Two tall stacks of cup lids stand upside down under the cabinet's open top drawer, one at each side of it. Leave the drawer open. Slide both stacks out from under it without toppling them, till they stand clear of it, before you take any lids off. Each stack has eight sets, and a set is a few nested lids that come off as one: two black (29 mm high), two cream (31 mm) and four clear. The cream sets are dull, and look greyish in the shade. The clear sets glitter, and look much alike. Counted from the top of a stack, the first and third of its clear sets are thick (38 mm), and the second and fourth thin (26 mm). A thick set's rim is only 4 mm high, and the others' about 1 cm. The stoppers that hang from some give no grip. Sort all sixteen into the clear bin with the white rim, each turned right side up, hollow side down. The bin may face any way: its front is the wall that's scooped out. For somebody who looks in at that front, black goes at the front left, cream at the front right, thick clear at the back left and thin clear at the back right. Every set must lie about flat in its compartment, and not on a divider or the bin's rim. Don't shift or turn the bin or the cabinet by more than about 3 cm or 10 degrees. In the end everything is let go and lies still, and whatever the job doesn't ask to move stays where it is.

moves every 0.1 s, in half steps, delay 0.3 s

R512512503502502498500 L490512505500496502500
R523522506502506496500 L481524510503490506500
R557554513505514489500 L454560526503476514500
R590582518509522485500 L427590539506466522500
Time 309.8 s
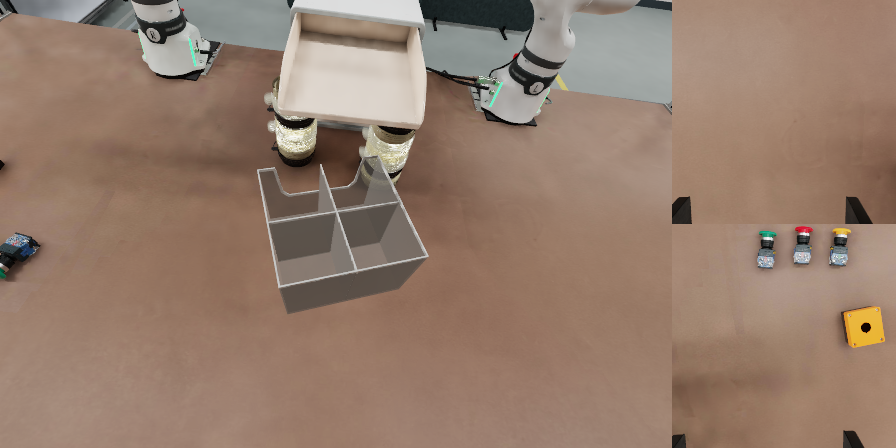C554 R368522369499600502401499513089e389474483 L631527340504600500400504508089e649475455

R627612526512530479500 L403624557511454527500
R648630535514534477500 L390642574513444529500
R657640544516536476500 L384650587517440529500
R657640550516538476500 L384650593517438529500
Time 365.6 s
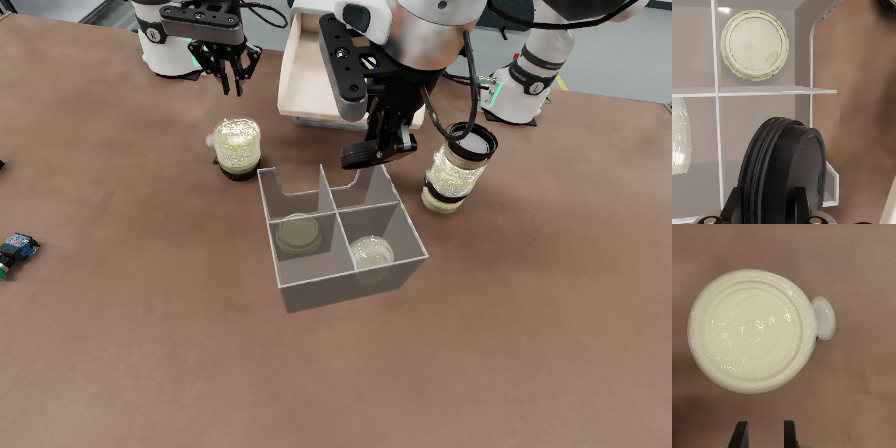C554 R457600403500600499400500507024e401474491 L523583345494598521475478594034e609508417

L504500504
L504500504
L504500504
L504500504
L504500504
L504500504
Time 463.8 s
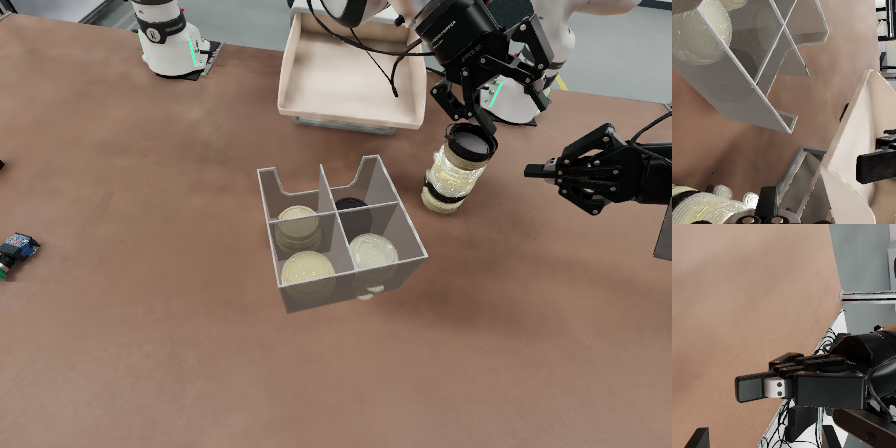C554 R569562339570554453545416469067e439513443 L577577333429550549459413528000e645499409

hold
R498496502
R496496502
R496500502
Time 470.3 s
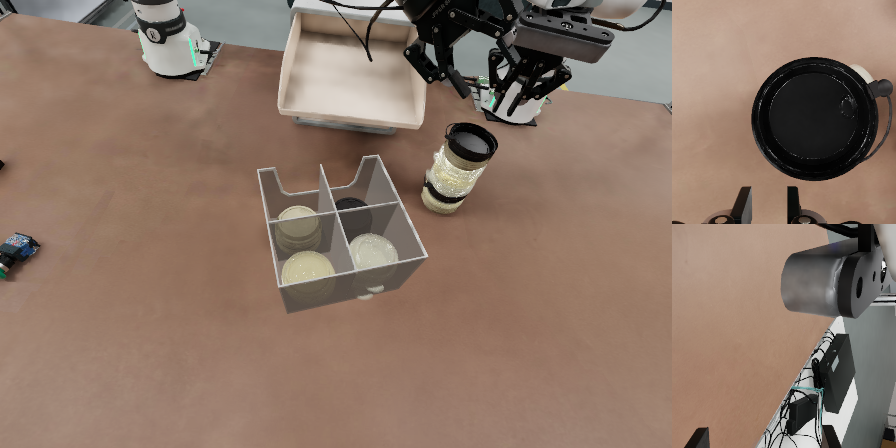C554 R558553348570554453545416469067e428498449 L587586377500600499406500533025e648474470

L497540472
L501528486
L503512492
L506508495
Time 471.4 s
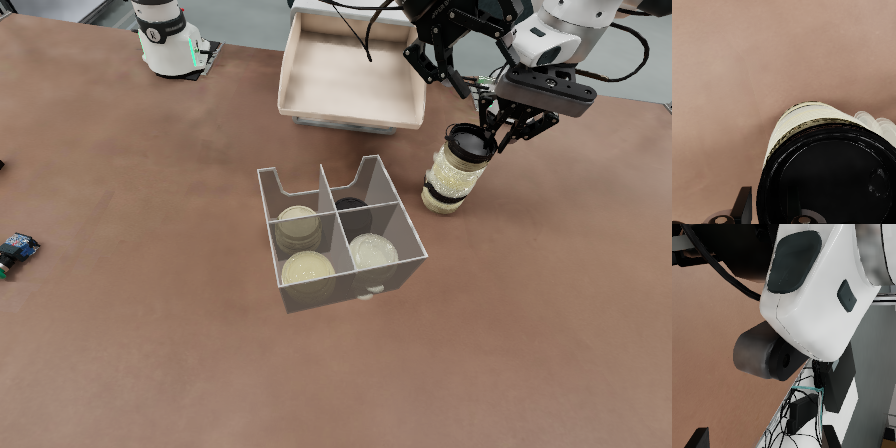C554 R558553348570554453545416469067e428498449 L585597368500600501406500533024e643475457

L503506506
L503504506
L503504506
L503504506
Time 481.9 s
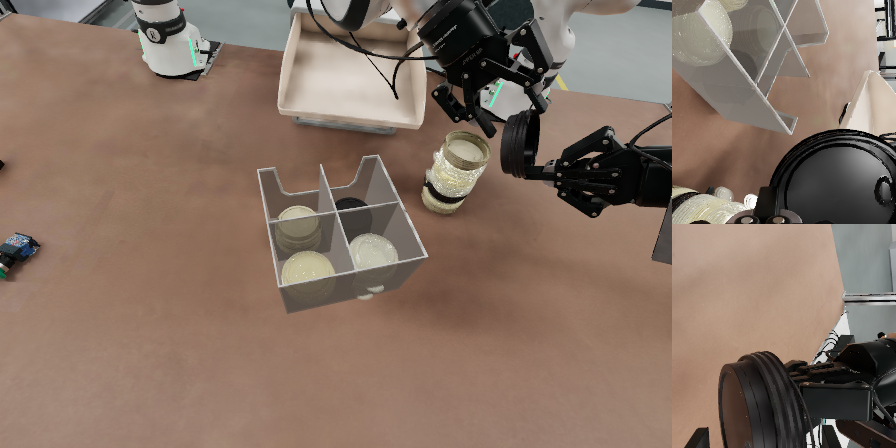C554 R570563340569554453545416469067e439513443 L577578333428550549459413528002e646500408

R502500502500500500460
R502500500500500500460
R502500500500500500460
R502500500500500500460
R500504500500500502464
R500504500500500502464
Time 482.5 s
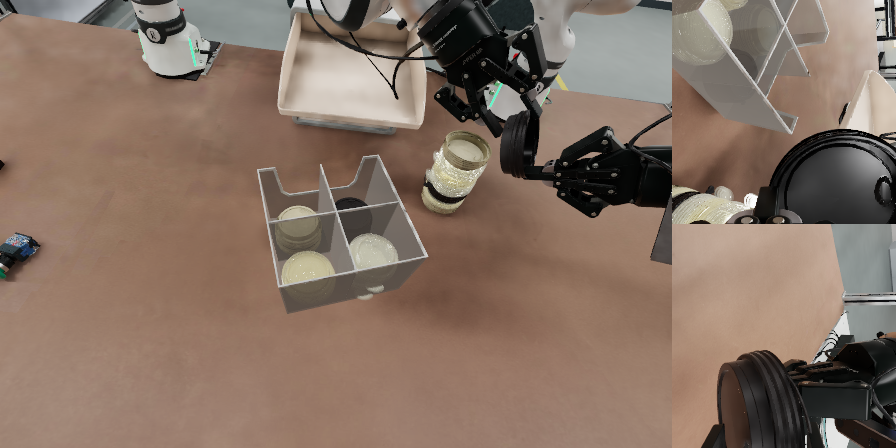C554 R570562340570554453545416469037e439513443 L577578333429550549459413528002e646500408

R500504500500500502465 L498498500500500500523
L498498500500500500523
L500496498500500500522
L502496498500498500508
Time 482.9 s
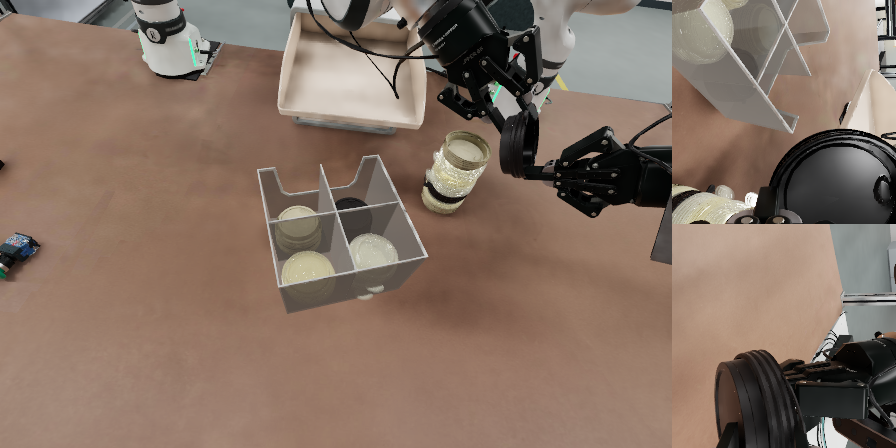C554 R570562340570554453545416469036e439513443 L578578333429550549459413528002e646500409

R498500498502502500490 L521486486
R496500498504504500490 L536476475
R480506502522512494490 L549474483497498492500
R466510505537520491490 L552476493495498484500
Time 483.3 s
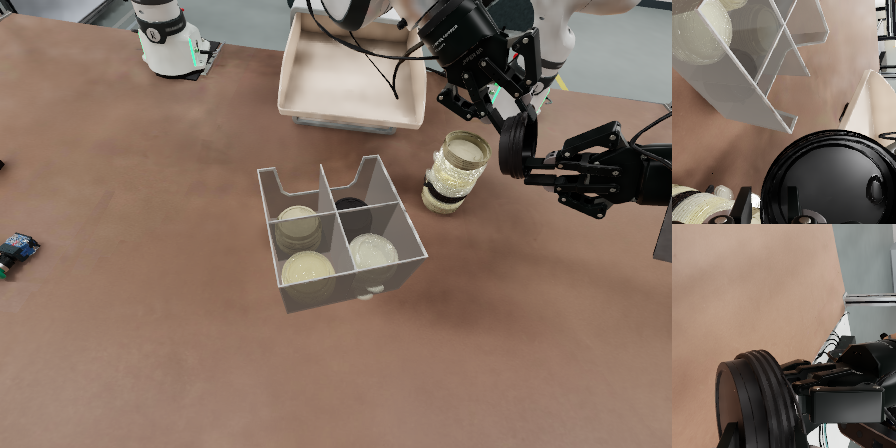C554 R570563340569555453545416469035e439513443 L578577333429550549458413528024e646500409

R439518512565536484490 L540494539487496467500
R415522518587550480490 L523510580479494452500
R398524523601564481490 L508528626470488436500
R390524530607572482490 L501536661465484427500
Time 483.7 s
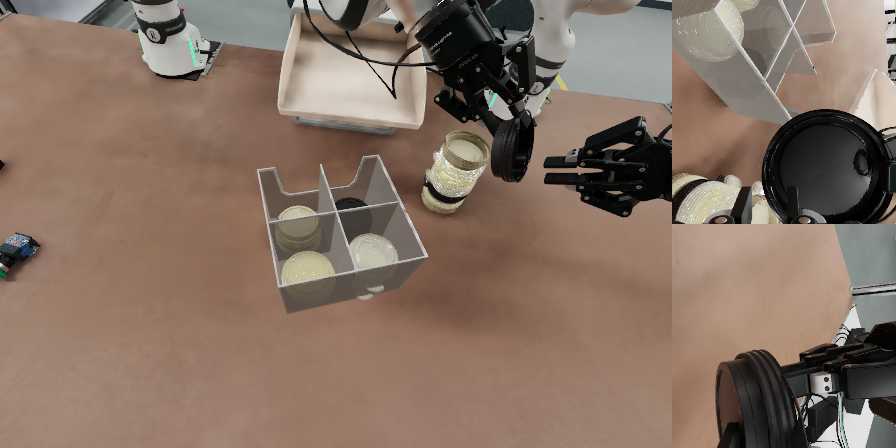C554 R567566340567559455538421452035e437511443 L585574332432556547452417529024e646495414

R389524532607580484490 L503538681459482423500
R391526536605584486490 L511538688457480424500
R395530536602588491490 L517538681455480428500
R401530535598592495490 L518540669454480432500
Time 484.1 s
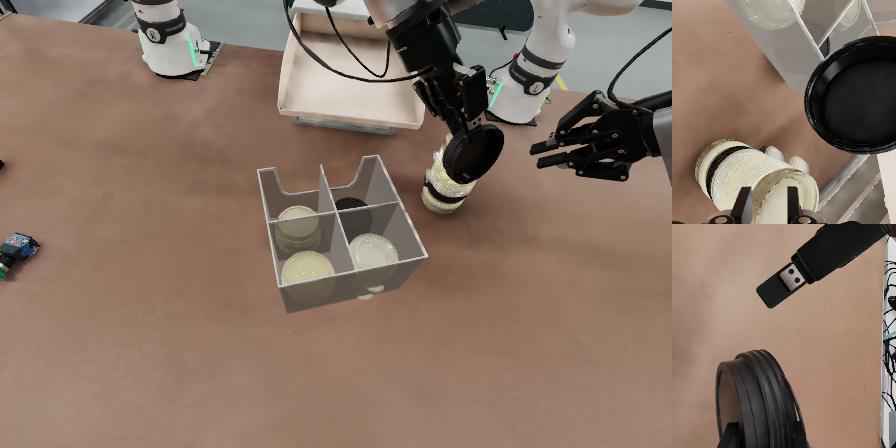C554 R551571341559575468507456410035e432505445 L584579348455583533425445536024e645483435

R405530533594596499490 L516534633459482446500
R411528532591600504490 L513526601464486457500
R419524532583600508490 L513514555476490474500
R426520529577600511490 L510506521485494485500
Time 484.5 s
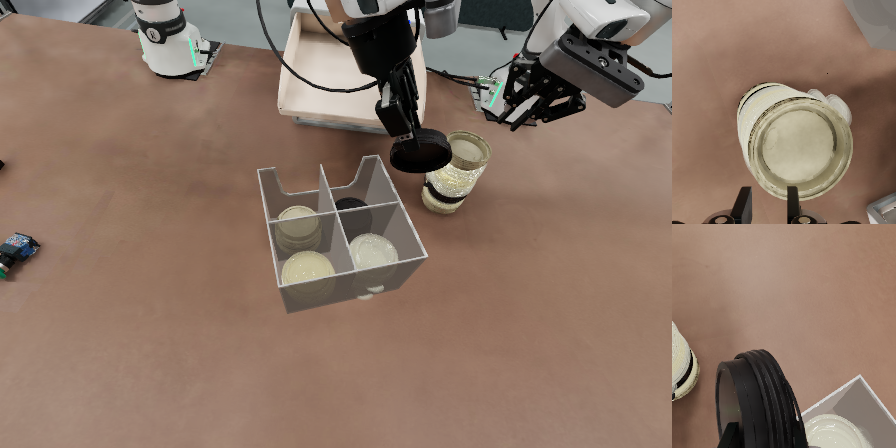C554 R533577344546587485459505409035e428500446 L585585376488599511408485536024e647474463

R448514525563588510490 L506500495491496495500
R464510519553576509490 L501496486494498499500
R491502513534550503490 L497496484
R511500507522530498490 L495494484
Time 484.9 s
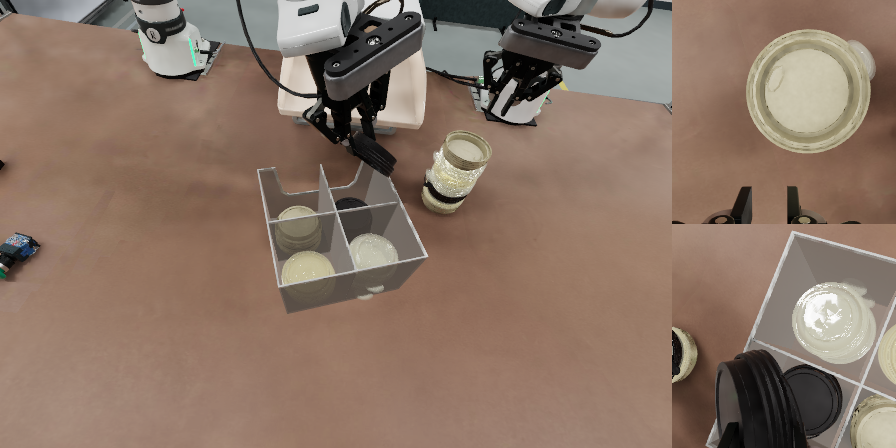C554 R515583348532595501417528451035e426499446 L587588385500600502406499533024e649474475

R528498503512512495490 L495494484
R536496503507504491490 L495494488
R540496500503500492490 L495496490
R540496498503498490490 L495496492
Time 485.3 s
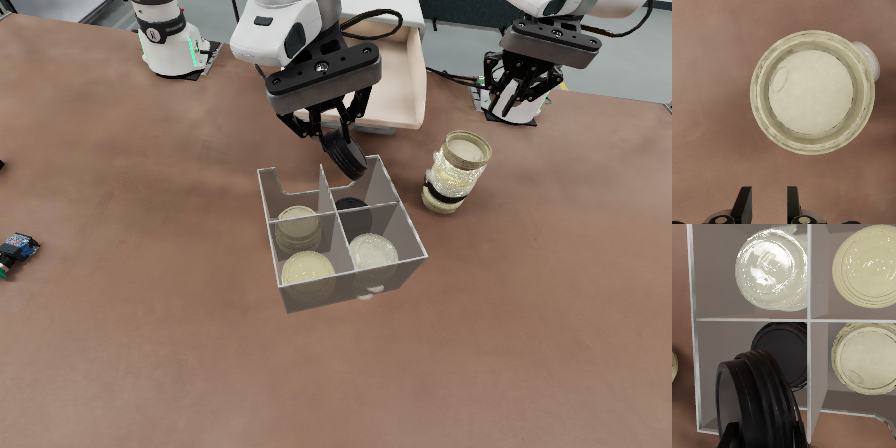C554 R509584350528596507407528476035e426499446 L587588384499600501406499533024e649474475

R538496497503498490490 L497496494
R536494497503498490490 L498498496
R530496495501496492490
R522498496499496494490
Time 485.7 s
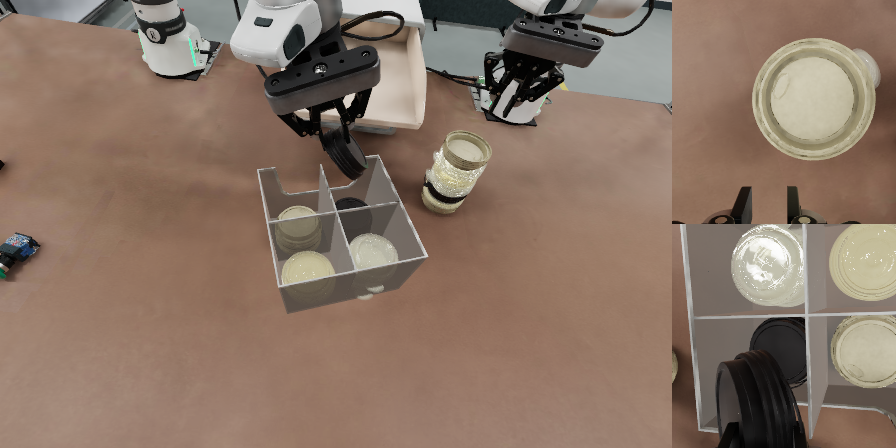C554 R510584351528596508407529478035e426500445 L587587383499600499406500533024e649474476

R512500497
hold
hold
R496498500
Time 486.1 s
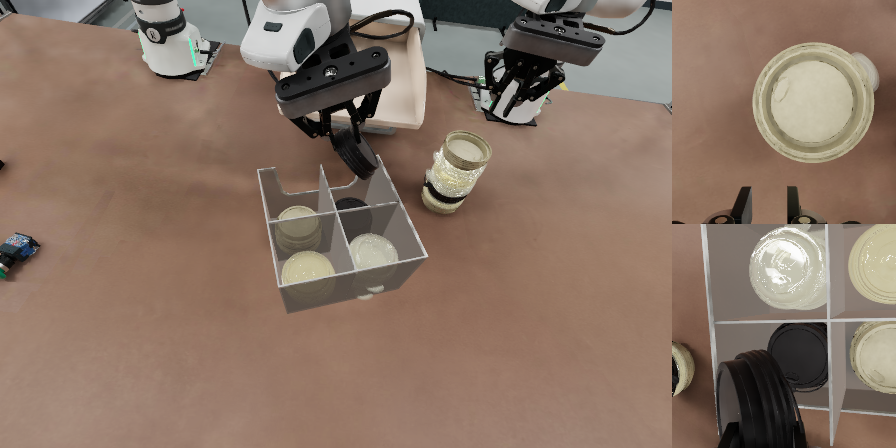C554 R514584350531595508408532477035e428501444 L587587383499600499406500533024e649474476

R496498502
R498498502
R498498502
R498498502
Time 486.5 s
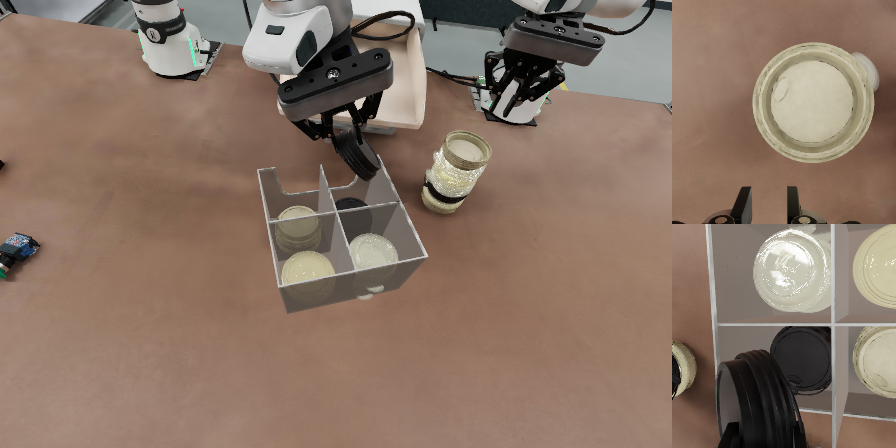C554 R514584350532595508409533476035e428502444 L587587383499600499406500533024e649474475

R498498502
R498498502
R498498502
R498498502
R498498502
R498498502
R498498502
R498498502
R498498502
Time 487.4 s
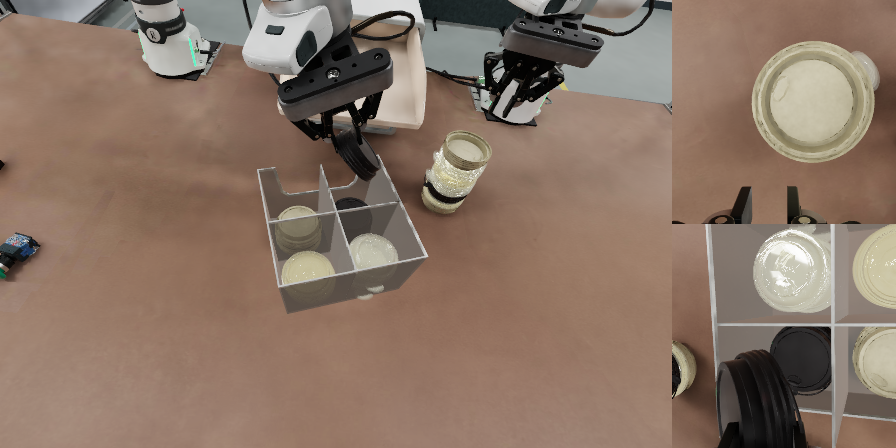C554 R514584350532595508409533476035e428502444 L587587383500600500406500533024e649474475

hold
R498500502
R498502502
R496502504
R500512504 L499506492
R502520504 L498512482
R510548501498500502490 L494530458
R518572500498500504490 L490548435
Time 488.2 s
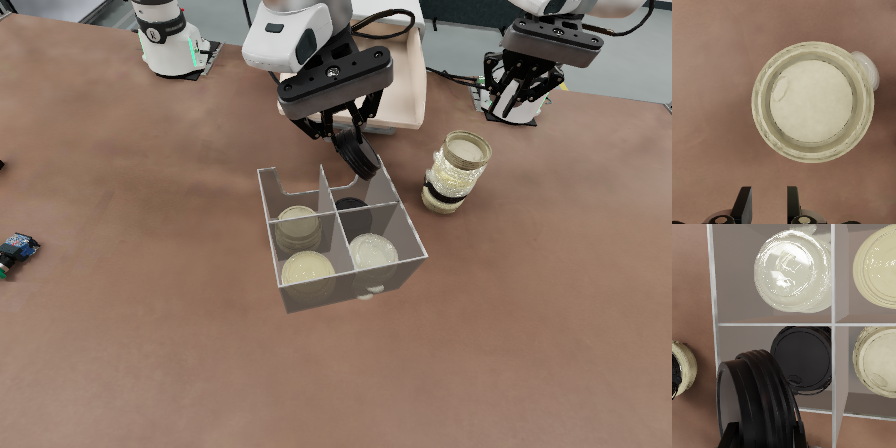C554 R514584350531595509408533476035e428501444 L587587383500600500406500533024e648474474

R526592500496498504490 L485560421
R532606495495498507490 L483568419
R529598491495498507490 L482564437
R525584490494498505490 L484556455
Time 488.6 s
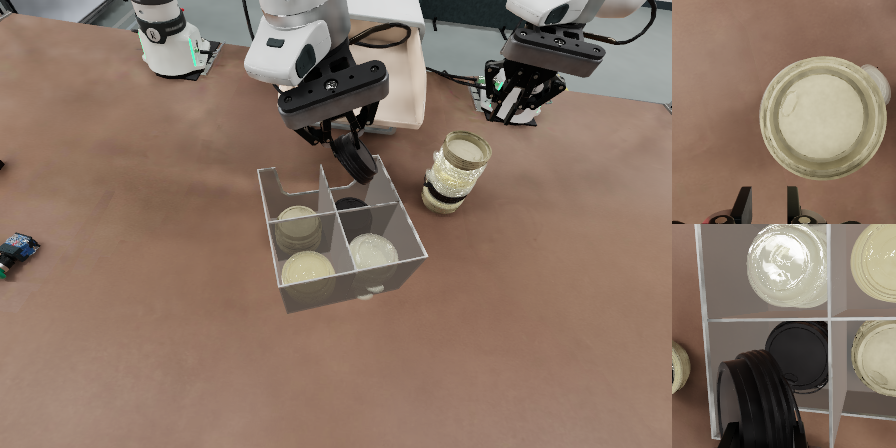C554 R514590352531595509408532477035e429503444 L587591377500600499405501533024e646474468

R519564486494498505490 L488544475
R515548487494498503490 L491532487
R513534487 L495516492
R513526487 L497506494
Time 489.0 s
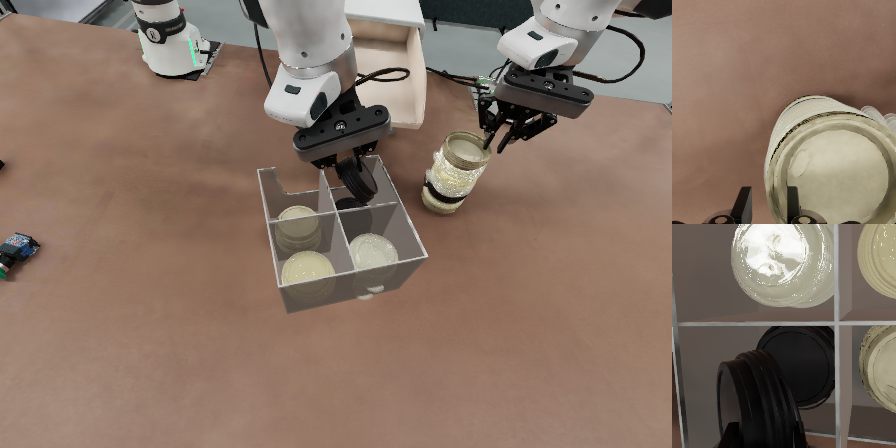C554 R517603352529595509408530477034e432506442 L586600370500600502406500533024e643475457

R511520489 L498506496
R511516489 L498506496
R511514489 L498506496
R511514489 L498506498
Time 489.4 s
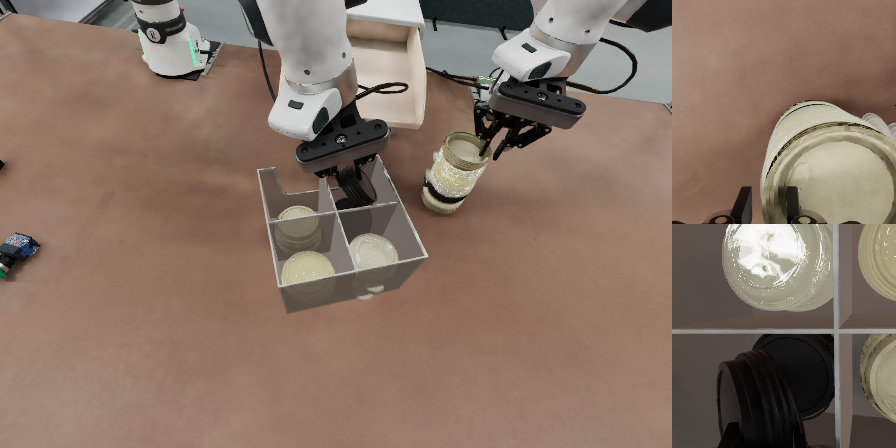C554 R517606352529595508407530477034e433508441 L585602369500600502406500533024e642475455

R511514489496496502514 L500506502498500500476
R511514489496496502507 L500506504500500500476
R509512489496498502507 L502506504500500500478
R509508489 L503506506500500498494
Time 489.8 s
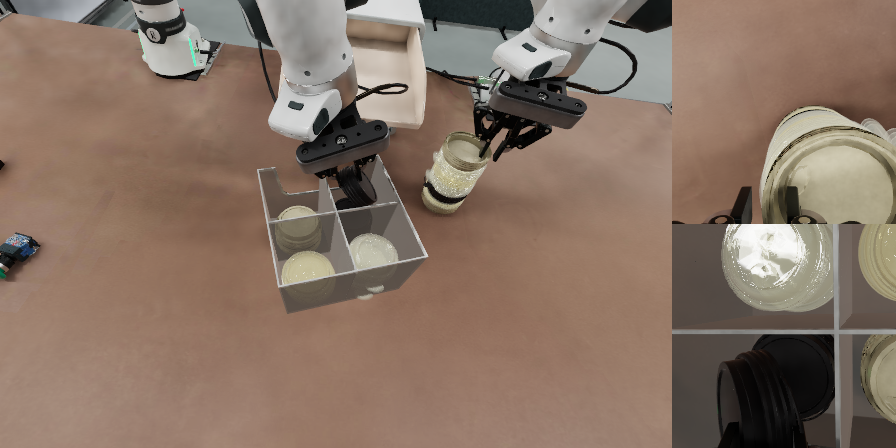C554 R517606352529595508408530477034e433508441 L585602368500600500406500533023e642475455

R503498490 L503506506
R497488490 L503504506
R489466493 L503504506
R484448495 L503502506
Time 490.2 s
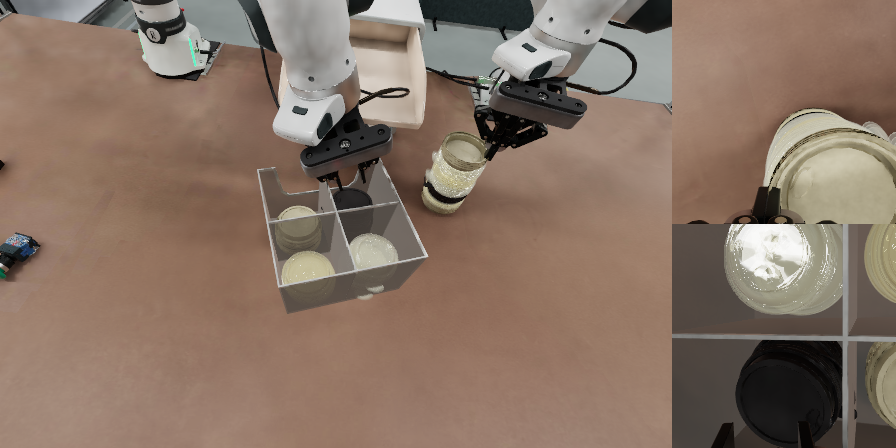C554 R519608351529595508408530475041e433509441 L585602368500600499406500533003e642475455

R478422498500498502500 L503496506
R472398503500496502500 L503488506
R482396506492482497500 L503474506
R495404509481466492500 L503458506
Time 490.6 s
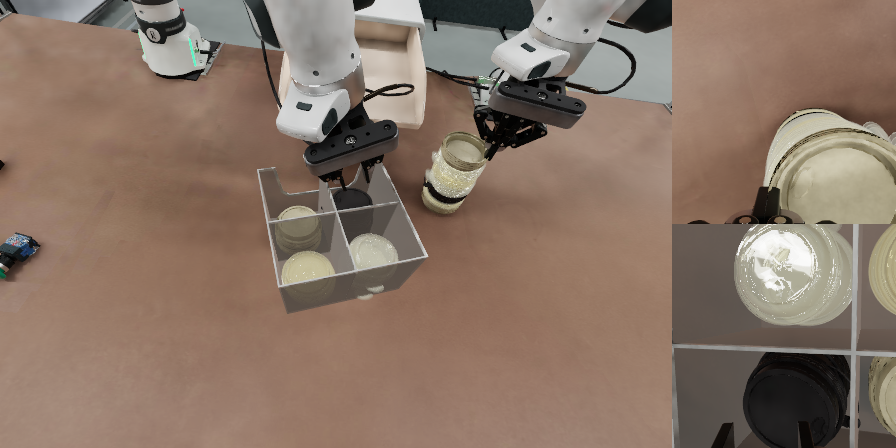C554 R520604349529595506408530474041e433509441 L585602368500600499406500533003e642475455

R517418512462438485500 L503428506
R536428517448420481500 L503396506
R546434522434406482528 L500378498505502506498
R549432526426400485528 L497370494507502509498
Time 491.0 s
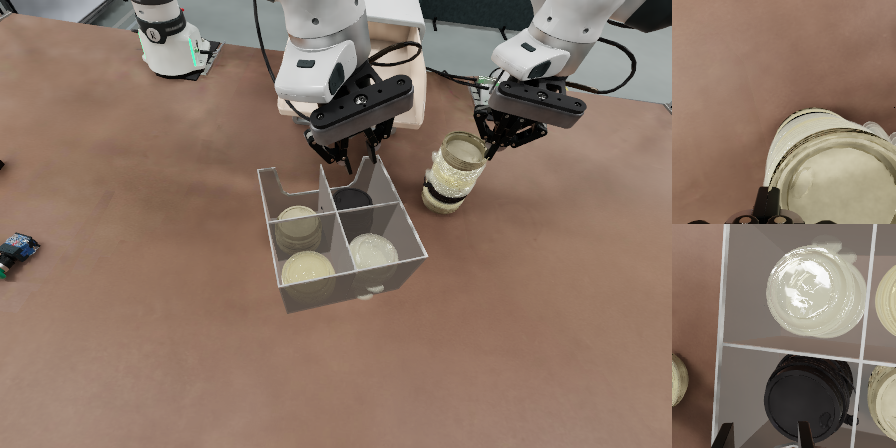C554 R522589347533594501415531457041e431505443 L585601368500600500406500533003e642475456

R547428526419400491528 L490394479517508527498
R545426526415402496515 L481422464526512542498
R542426524410406500500 L474446440536518559498
R544428522406408505500 L470462416543522570498
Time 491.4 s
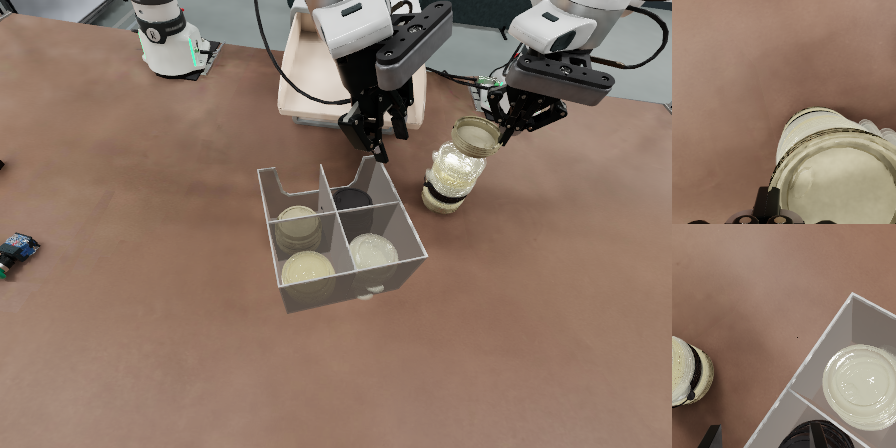C554 R534579346547587486452512413067e429500446 L586588366499600501405499533003e644475458

R544430520401412511500 L462470397543524578498
R544432518399416515500 L455474382544524584498
R546434518397424520500 L448474374542524586498
R546434516396430522500 L444468373539522591498
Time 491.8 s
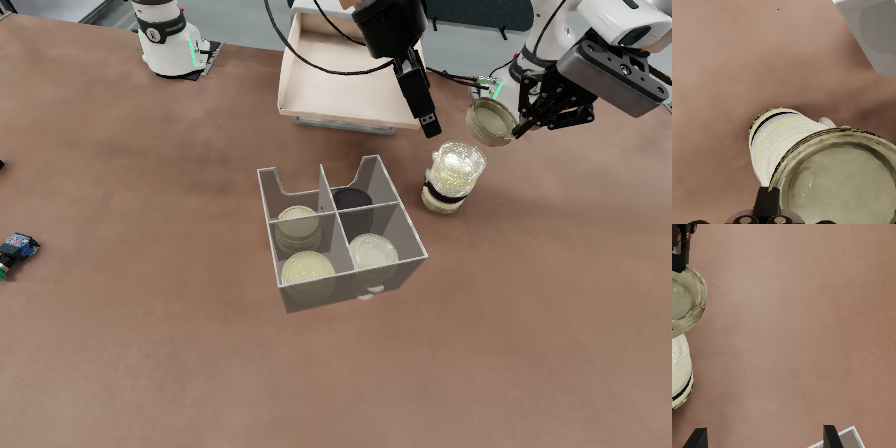C554 R546568347559575470499464407069e427498448 L586582358471594520413466536003e645477449

R543450510410442522500 L445464383532520583498
R541468506424454521500 L450460394525516576498
R539496492449470515500 L458456419513512557498
R540516480469484509500 L463448443506510544498
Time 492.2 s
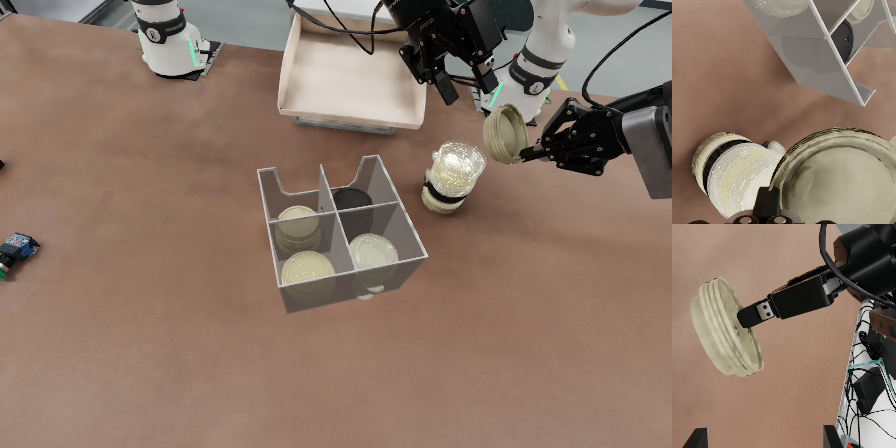C554 R556556348567560457534423445069e427498448 L583583344442570541436429530003e645487425

R549532467484492505500 L467440465499508532498
R556538459492496503500 L470434481496506526498
R556538457 L477434486494504523498
R552536459 L479438490496504520498
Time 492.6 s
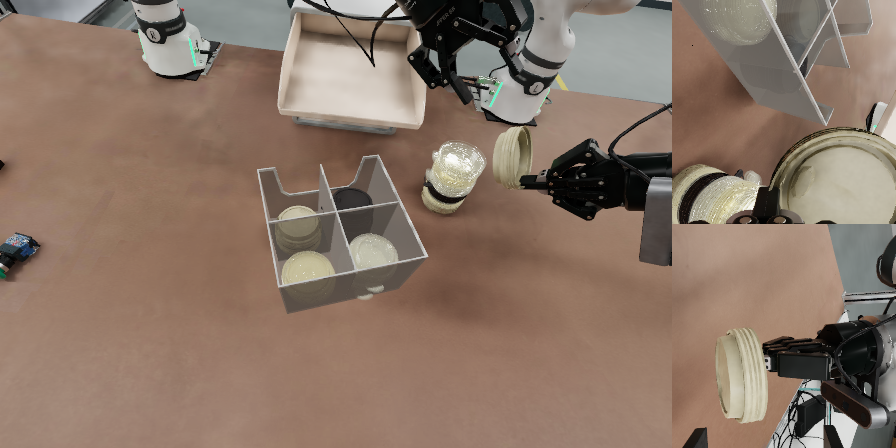C554 R561556347569555454544417467069e430502446 L581586335433556549450417525003e646499410

R539524468 L483442492496502520498
R528514477 L487454493495502516498
R517504486 L493472495497500510498
R507498493 L498486498
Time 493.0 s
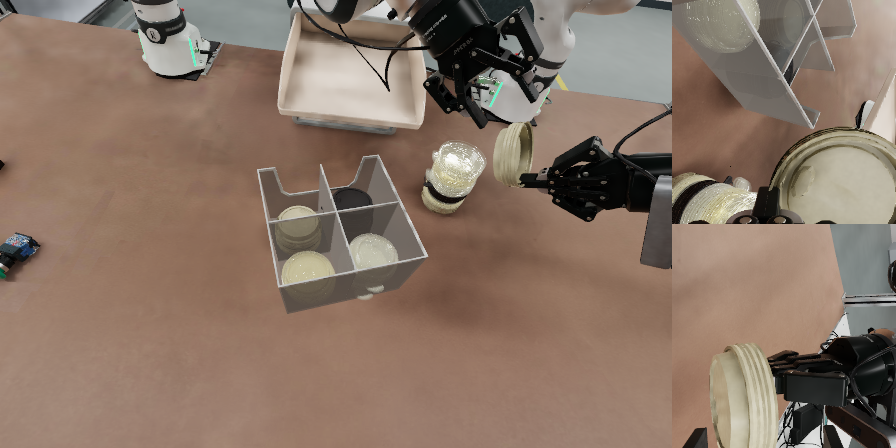C554 R568562342570554453544416468069e436510443 L578581334431553549454415527003e646500409

R502498498 L498496502
L498500504
L498502504
hold
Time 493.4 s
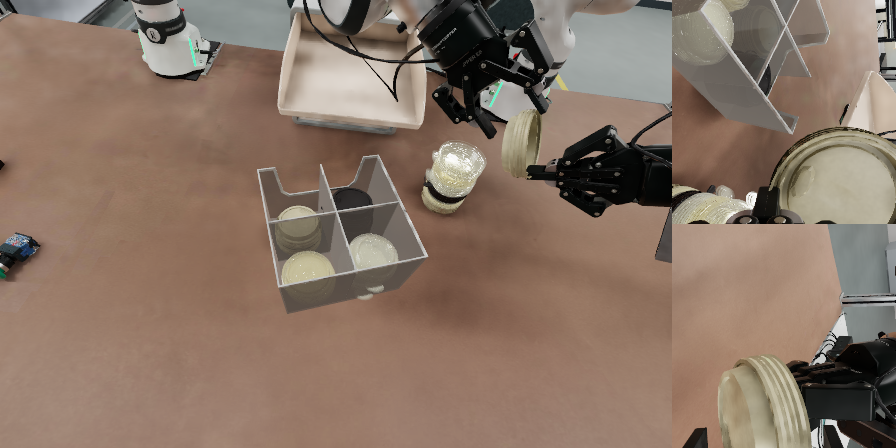C554 R570563340570553453543415469069e438514441 L578577333428550549459413528003e647500409

hold
hold
hold
hold
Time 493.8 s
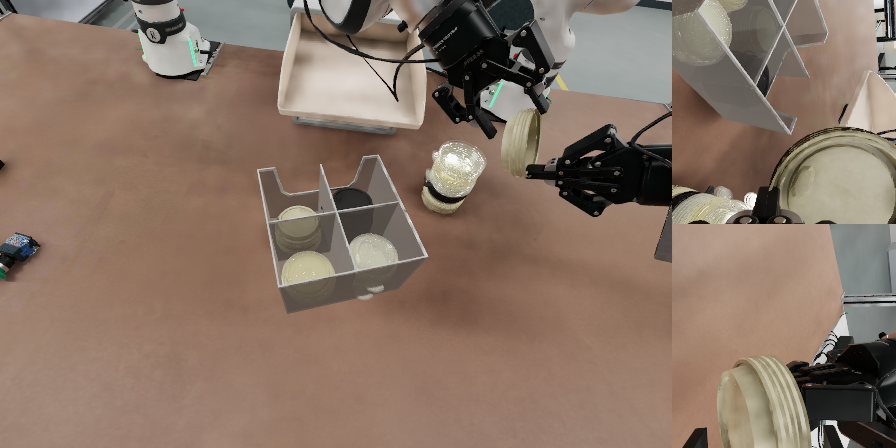C554 R570563340570554453545416469069e438514441 L578577333428550549459413528003e647500409

hold
hold
hold
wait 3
R500498500500502500460
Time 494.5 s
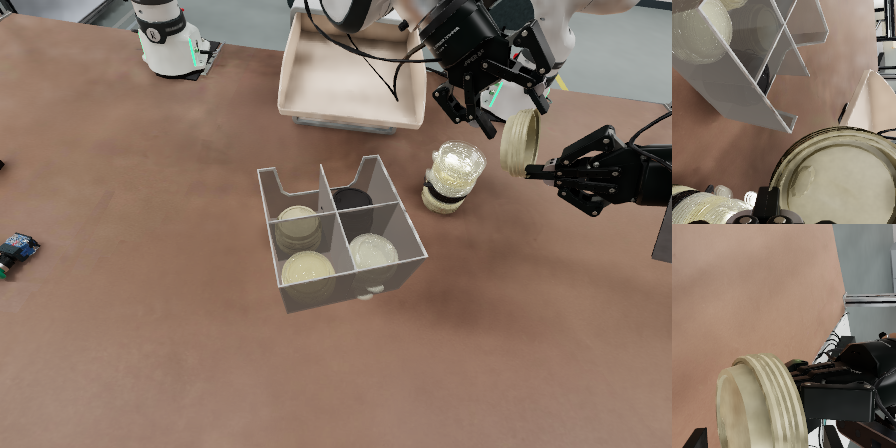C554 R570563340569555453545416470069e438514442 L578578333428549549459413527003e647500409

R500498500500502500460
R500498500500500500460
R500498502500500500460
R498502502500500500460
R498502502500500500460
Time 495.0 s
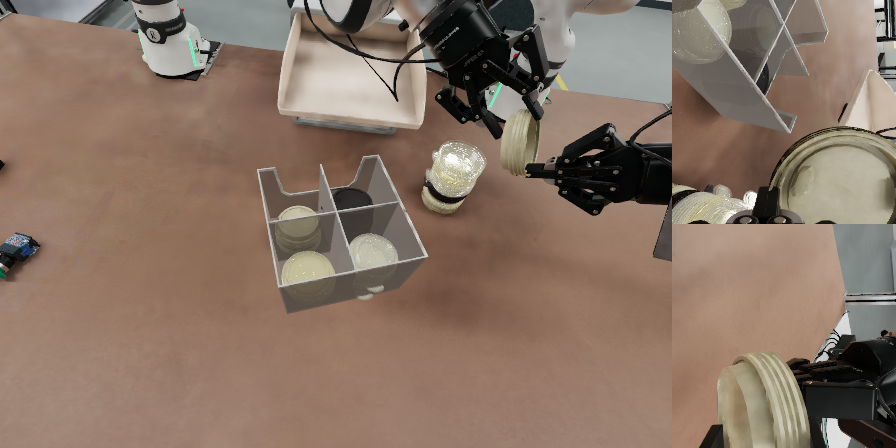C554 R570563340569555453545416469041e439514442 L578578333428550549458413528003e647499409

R498502502500500500461 L498500498500502500522
L498500500500502500522
L500498498500502500522
L502496496500502500508
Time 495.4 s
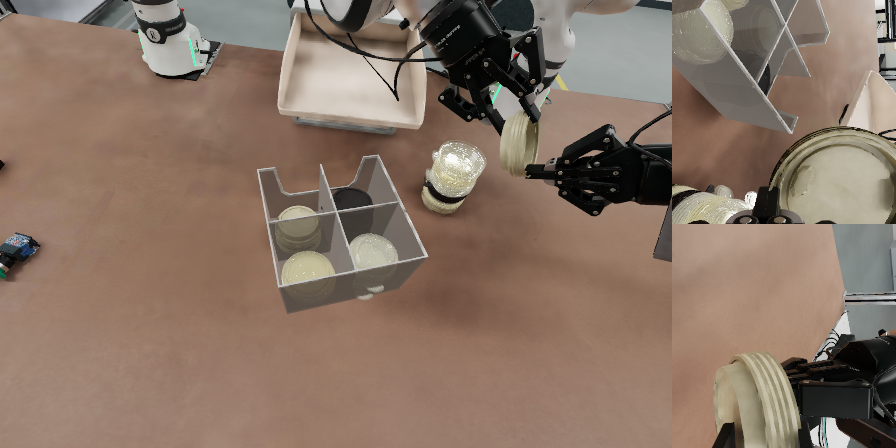C554 R570563340569555453545416469040e439514442 L578578333428550549458413528003e647499409

R496500500502500500490 L521486486
R492500501504502498490 L538474474
R470506503522512494490 L549474483497500492500
R446512503539520490490 L554478495497500484500
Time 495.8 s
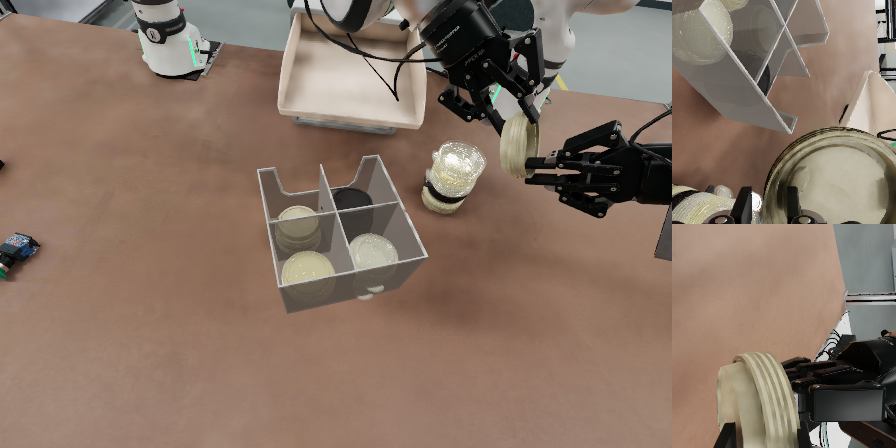C554 R570563340569555453545416469038e438514442 L578577333428550548458413528024e647499409

R406522505567536484490 L542504544489496465500
R374526510591548480490 L530528590483496447500
R351526518605560480490 L519550637473490430500
R342526525611568482490 L512558672467488421500
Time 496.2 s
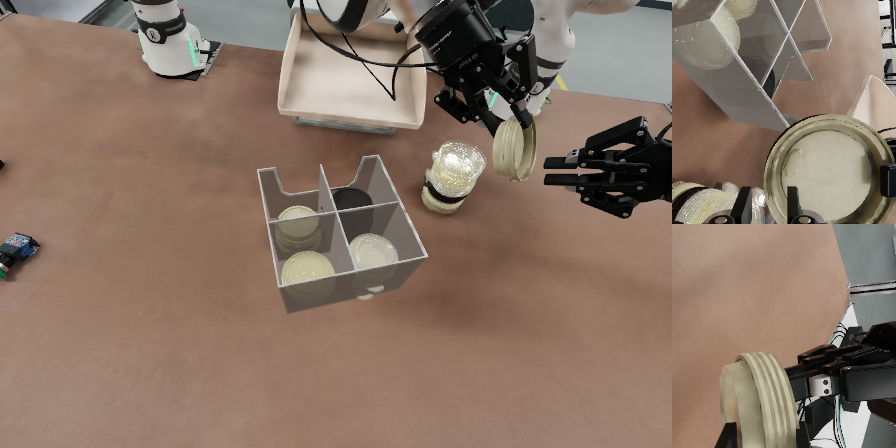C554 R565565339567558454538420453037e435511442 L584574331430555545454416530024e647496414

R340528531609576484490 L516560691462484417500
R346530534607582486490 L522560699458482417500
R348534532604588492490 L528560690457482422500
R352534530600590495490 L530562676455482424500
